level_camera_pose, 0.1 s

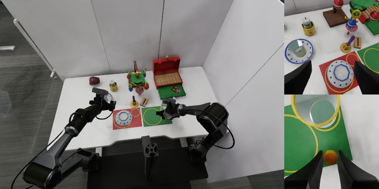R 147 923 430, 1 97 26, 99 2 -13, 24. L -203 750 446, 28 68 67, 95 -9 -30, 70. Camera 975, -1 84 55, 100 1 0
R537731358501597526599502487024 L449687361528568567595491470070

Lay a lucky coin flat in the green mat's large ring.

R519732361502597525599501487001 L432687355509571570599497490071
